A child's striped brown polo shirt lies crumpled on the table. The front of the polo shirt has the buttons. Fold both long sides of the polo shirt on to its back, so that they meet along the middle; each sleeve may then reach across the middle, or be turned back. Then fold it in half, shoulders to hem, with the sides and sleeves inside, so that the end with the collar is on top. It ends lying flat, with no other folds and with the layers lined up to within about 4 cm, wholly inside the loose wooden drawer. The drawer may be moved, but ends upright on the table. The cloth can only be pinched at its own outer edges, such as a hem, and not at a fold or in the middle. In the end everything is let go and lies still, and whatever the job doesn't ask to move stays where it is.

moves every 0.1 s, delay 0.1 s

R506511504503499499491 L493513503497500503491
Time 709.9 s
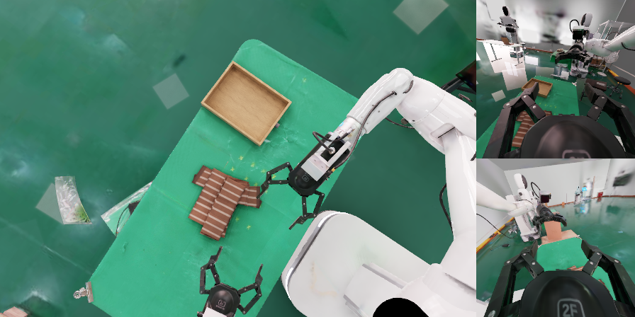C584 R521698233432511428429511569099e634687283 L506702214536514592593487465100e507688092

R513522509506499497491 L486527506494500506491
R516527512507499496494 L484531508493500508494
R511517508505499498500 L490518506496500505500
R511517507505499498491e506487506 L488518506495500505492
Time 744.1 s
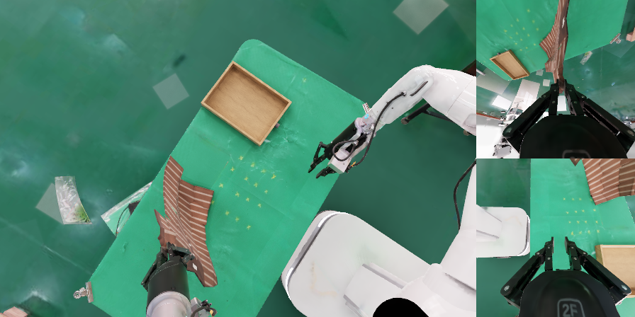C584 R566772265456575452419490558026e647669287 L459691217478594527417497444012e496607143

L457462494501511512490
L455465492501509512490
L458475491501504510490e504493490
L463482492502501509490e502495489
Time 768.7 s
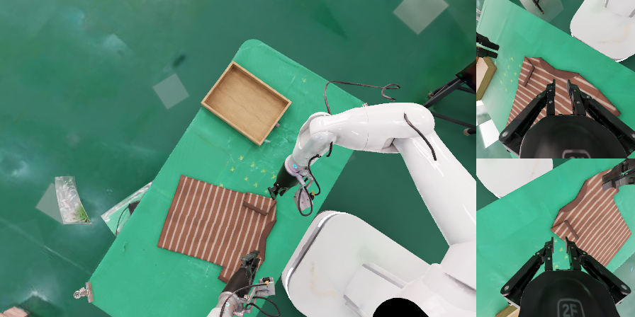C584 R536788246487592464416471455026e599683285 L518796192538583540516537409027e490674112

R482507487506485503500 L491503473493484494500e506498480
R483507488507485503500 L490503474493483494500e507498480
R482508488507485503500 L491504472492483495500
R482508487506484503500 L491503473492483494500
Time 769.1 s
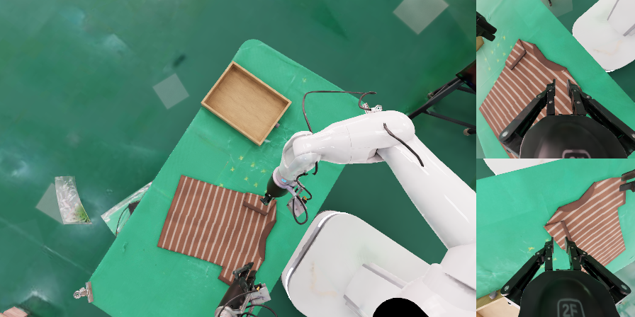C584 R530792242491595470429473436026e589684281 L515797181535585540540525412027e492673105

R481507487506485503500e472496487 L490502474493484494500
R482506489506486503500e475495488 L491502476493485494500
R484505491505488503500 L494502479494488495500
R488504492504491502500 L496502483496490496500
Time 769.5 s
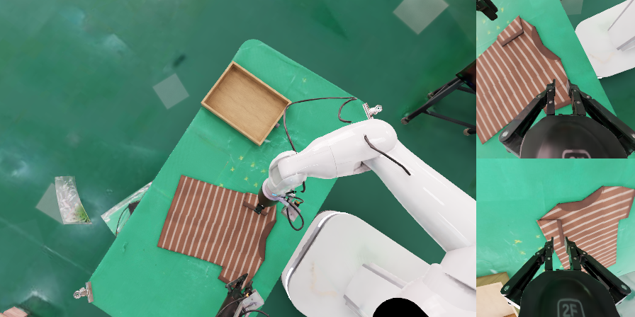C584 R523795237492597477444476420026e579684276 L511798171533586539560513421027e493671100

R493502495503495501500 L498501490498494498500
R494502496502495501500 L499501491498495498500
R494502497502495501500 L498501492498495497500
R493502496502495501500 L498501491497495497500
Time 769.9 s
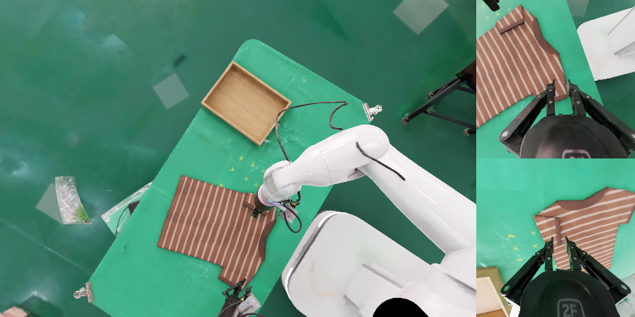C584 R521796236493598480452479415026e575684273 L509799167532586539568508427027e494670098

R493502496502496501500 L498500493498495498500
R494502496502496501500 L498500494498496498500
R494502496502496501500 L498501493498495498500
R495501497502496501500 L499501494498496498500
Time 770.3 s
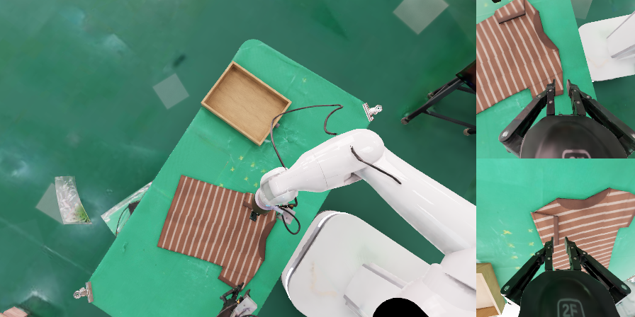C584 R519797234493598482457481412026e573684271 L508799164532586538573503431027e495670097

R496500498e494495499 L500500496
R498500499e496495500
R498499499
hold
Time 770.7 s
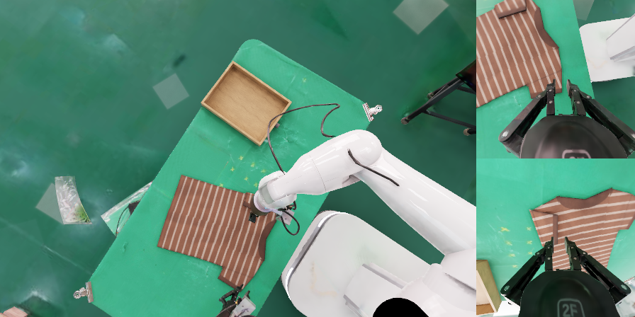C584 R518797234493598483459482410026e572683270 L508799163532587538574502433027e495670097

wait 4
R500509501501500503500 L501507502
R501516501502501505500 L502513504500499500500
R505518503502501504500 L503514506
R504513503502501503500 L502510505500499500500
